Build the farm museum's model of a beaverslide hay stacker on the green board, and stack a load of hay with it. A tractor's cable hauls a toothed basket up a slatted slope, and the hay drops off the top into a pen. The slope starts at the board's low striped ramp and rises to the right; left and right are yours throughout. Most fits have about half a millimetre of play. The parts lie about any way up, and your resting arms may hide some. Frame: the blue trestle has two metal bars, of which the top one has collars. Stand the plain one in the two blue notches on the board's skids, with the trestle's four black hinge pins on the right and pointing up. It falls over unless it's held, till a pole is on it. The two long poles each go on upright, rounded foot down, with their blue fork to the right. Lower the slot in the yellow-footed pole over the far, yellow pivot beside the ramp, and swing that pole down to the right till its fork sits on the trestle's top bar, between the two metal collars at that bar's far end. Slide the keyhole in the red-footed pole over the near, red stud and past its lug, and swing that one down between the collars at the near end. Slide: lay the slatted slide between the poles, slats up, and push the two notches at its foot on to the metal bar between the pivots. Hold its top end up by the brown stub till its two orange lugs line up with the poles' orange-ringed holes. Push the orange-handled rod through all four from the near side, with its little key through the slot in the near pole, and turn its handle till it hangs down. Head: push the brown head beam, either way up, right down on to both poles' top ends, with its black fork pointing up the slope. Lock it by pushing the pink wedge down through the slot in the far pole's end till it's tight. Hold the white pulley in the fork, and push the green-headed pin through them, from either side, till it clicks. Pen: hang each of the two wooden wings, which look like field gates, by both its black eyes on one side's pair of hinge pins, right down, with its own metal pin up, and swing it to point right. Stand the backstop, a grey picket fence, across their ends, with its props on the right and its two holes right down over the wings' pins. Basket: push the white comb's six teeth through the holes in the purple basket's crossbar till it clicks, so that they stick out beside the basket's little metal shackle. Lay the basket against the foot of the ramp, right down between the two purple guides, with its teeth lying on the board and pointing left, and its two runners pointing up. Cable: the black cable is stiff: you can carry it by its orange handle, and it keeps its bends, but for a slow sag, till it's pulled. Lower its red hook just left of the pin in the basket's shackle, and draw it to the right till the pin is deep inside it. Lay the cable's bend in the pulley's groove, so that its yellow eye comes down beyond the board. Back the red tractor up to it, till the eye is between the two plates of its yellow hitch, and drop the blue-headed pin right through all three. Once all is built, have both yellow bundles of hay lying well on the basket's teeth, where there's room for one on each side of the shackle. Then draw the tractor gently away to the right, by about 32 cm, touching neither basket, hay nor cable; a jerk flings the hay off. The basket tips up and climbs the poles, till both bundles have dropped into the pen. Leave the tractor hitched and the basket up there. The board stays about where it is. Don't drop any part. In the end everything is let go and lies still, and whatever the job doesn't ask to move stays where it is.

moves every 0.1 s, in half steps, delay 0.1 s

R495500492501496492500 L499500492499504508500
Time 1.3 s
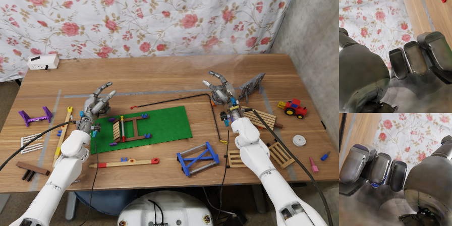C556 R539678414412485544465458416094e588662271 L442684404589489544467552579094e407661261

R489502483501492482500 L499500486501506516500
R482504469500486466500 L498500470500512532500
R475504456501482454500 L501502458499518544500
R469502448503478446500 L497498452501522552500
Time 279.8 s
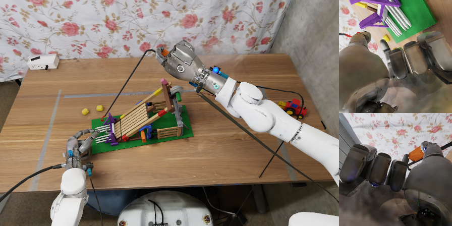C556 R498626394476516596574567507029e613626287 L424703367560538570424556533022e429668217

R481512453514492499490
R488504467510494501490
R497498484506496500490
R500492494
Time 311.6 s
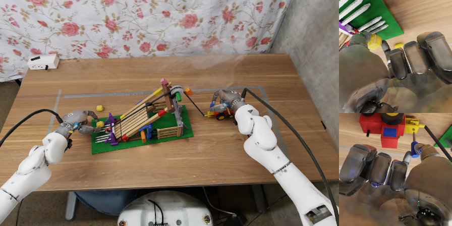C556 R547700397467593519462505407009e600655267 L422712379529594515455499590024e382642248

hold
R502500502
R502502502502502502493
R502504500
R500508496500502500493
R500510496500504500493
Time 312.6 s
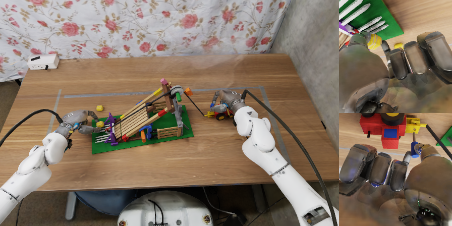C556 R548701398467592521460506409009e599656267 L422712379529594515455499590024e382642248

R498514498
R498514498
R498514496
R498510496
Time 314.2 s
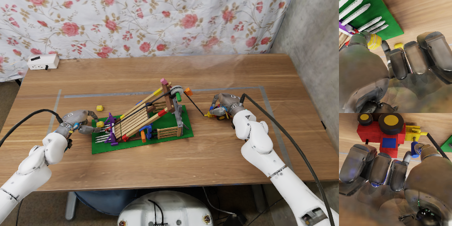C556 R548707398467592521460506409009e598657266 L422712379529594515455499590024e382642248

R498508500
R498504500
hold
hold
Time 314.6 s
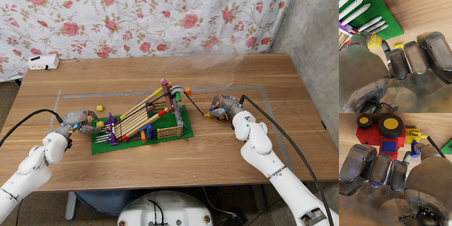C556 R548708398467592521460506409009e598657266 L422712379529594515455499590024e383643249

R498500500500500500514 L500512498498500498490
R498500500500500500512 L498522498498502496490
R498500500500500500508 L498526498498502494490
L498522498
R500486500 L500516500
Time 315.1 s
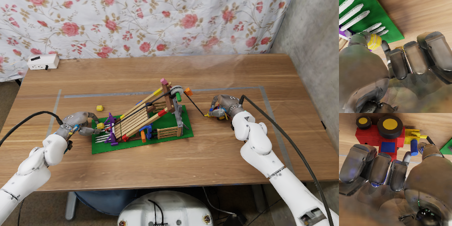C556 R548709398467592520460506409017e598657266 L421716379532594515456501590024e383644249

R500476500 L502512500
R502466502 L500506500
R504468504
R504470504
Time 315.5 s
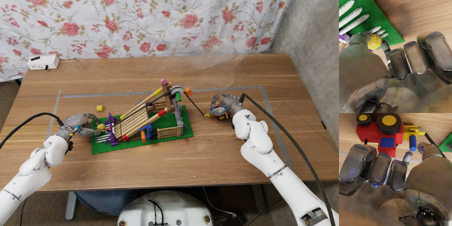C556 R547704397467592520460505409017e598657266 L422718379532594515456501590024e384644249

R504476502
R504478502
R504480502
R504478504
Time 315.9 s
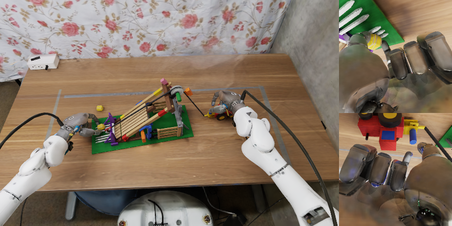C556 R547701397467592520460506409017e599656267 L422718379532594515456501590024e384644249

R504480504
R504484502
R502492502
R502496502
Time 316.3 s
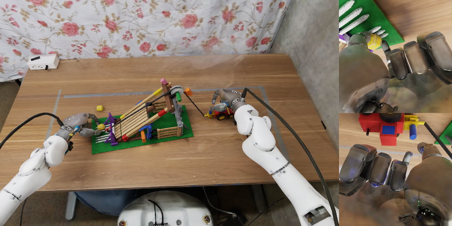C556 R547699398467592520460506409017e600655267 L422718379532594515456501590024e384644249

hold
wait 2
R506500500499496492507 L500500498500500500514
R508500501497490484507 L500500500500500500511
R508498503497488480500 L500500500500500500511
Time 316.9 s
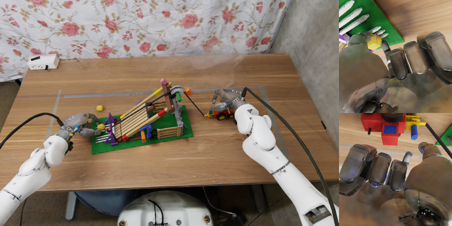C556 R548699398471594518463507407022e601654269 L422718379532594514456501590030e384644249

R508500505497486478500
R506502502497488480507 L496486500
R508500503497490482507 L492474499
R506502502497490482500 L486454503
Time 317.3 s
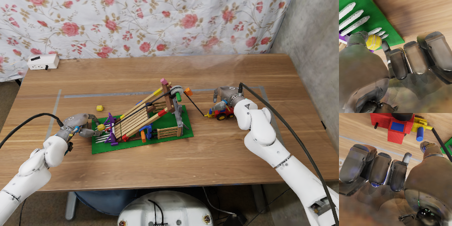C556 R550699398484598515472510405028e603650273 L421716378532594514456501590030e383643249

R506502502497488482500 L482440507500502504500
R506502502495488482508 L484444535497510512508
R508500503497490482507 L492452562497516518508
R508498505497490482509 L495468578497518522508
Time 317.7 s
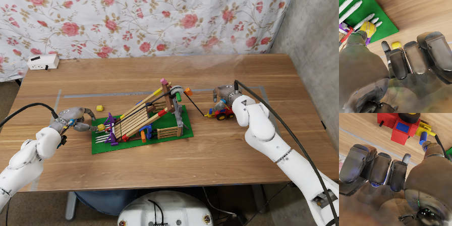C556 R551699398495599512480511403035e605647277 L418707383525596510462501593037e382639254

R506502500497490484507 L495484578495518522505
R506500502497488482505 L497504578493520522507
R508502503495488480500 L493514582494520524505
R508500503497490482508 L493526574495518522500
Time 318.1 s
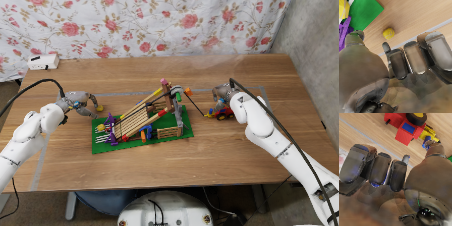C556 R552699398507599509489510401041e605644280 L417708398510599503476500597045e386639271

R506500502497490484507 L494532564495514518500
R508504503495488478506 L493528544495510512500
R510502505496484472500 L494520530497506508500
R512500505494480468500 L493508518
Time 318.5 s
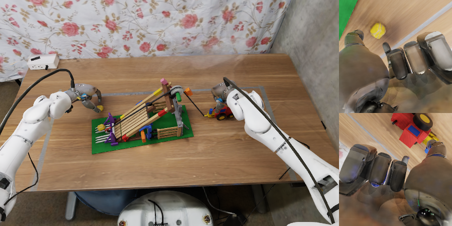C556 R554700399522597508499509400049e605641285 L416713407500600499484501599045e393638284

R514502503492478461500 L499500508
R514500505494480466500 L502496504
R508502503496482472500 L502496502
R504502502497488480500 L502496502
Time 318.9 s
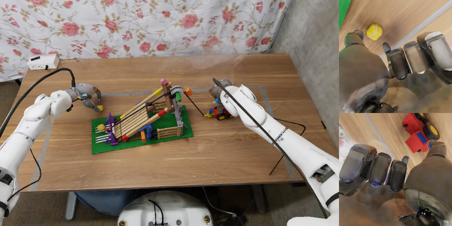C556 R557700399543590509515503401049e604638290 L416714408500600499484501599045e394637286

R502502500497492488500 L502496504
R498500502498496494500
hold
hold
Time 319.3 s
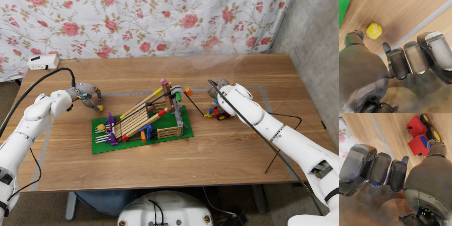C556 R557700400549587510518501402049e603637292 L416713408500600499484501599045e395637287

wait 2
L500512502500508500493
L500522502500514500493
L498526500500514500500
L494522500500510500500
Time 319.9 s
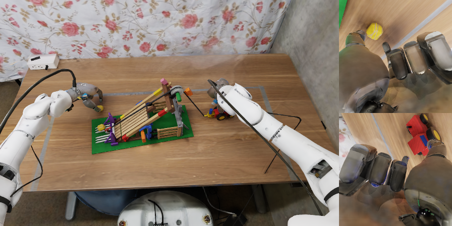C556 R557700400548587510518501402049e603637292 L417716409500600500492500600040e396636289

L496516500500506500500
L496514500498504500500
L500514500
L500512500500502500494
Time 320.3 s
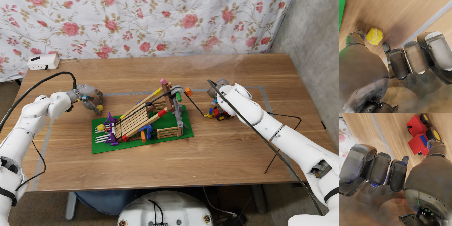C556 R557700400548587510518501402049e603637292 L417719409500600500495500600040e399635293

L498514498500500500494
L500510498500500500465
L500504498500500502468
L500500498500500500479
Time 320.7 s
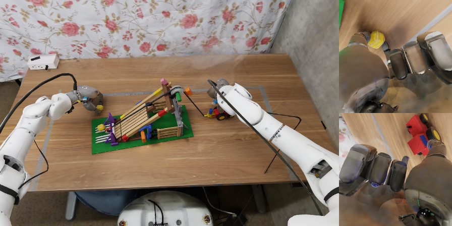C556 R557700400548587510518501402049e603637292 L416721409500600501495499600024e400635294

L500502498498502500479
L498502498498500500479
hold
hold
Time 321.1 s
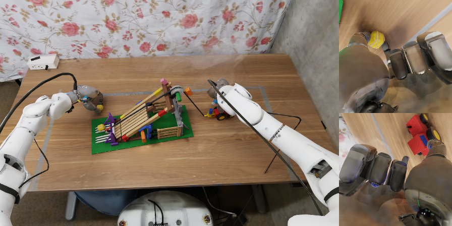C556 R557700400548587510518501402049e603637292 L416721409500600500495500600024e400635294

hold
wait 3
L498482500
L500466500
L505446492
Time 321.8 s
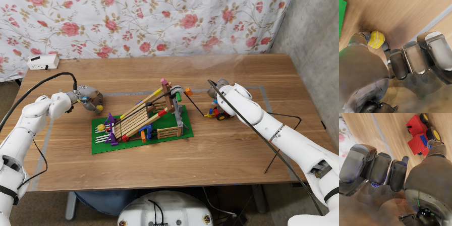C556 R557700400548587510518501402049e603637292 L416718408500600499495501600024e397635291

L511436479502498496490
L522442439501494492490
L532452406499490490490
L542476382497490488490
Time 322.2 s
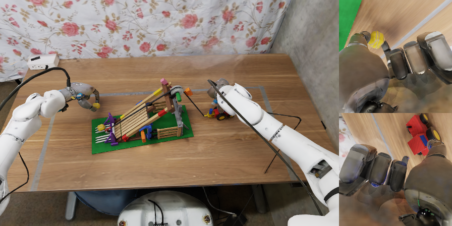C556 R557700400548587510518501402049e603637292 L417707398504600498489502599024e388635277

L546486381497490486490
L537504390497490488490
L532512404499492490490
L527520424499494492490
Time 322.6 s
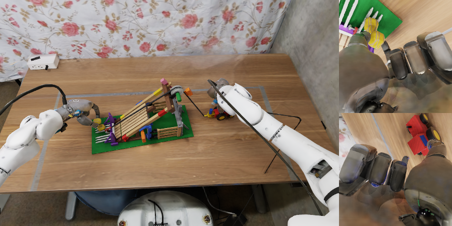C556 R557700400548587510518501402049e603637292 L423707376513599497481506598024e379635258

L520522437498494494490
L515516459
L510512471
L507504488
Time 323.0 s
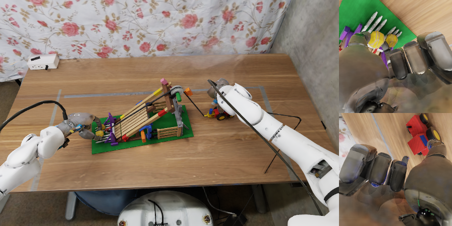C556 R557700400548587510518501402049e603637292 L426711367516599496479507597024e377634250

L502500496
L502496502
L502496502
L504498502
L504498502
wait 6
L500508500500500496490
L500516500498502494490
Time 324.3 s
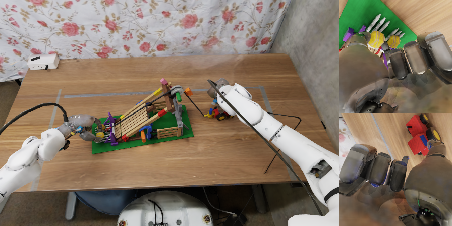C556 R557700400548587510518501402049e603637292 L427711367517599497479507598024e377634249

L498522498
L496514500
L498512500500500498490
L498514500
